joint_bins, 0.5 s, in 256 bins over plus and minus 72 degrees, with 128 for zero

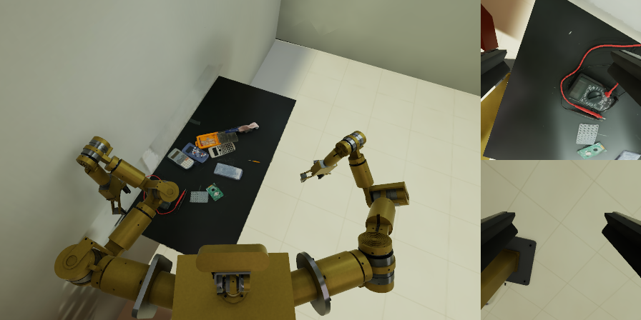R joints -46 43 79 -100 57 122 21, 481 -401 120, 14 8 -99, 21 -98 -5, 83. L joints 2 106 -133 -98 97 136 -22, 343 495 178, -1 -1 -100, 100 2 -1, 91. Camera -113 -6 1324, 51 -2 -86, -3 -100 1

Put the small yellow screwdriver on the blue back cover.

125 141 122 143 123 91 88 186 128 128 128 128 128 128 128 255
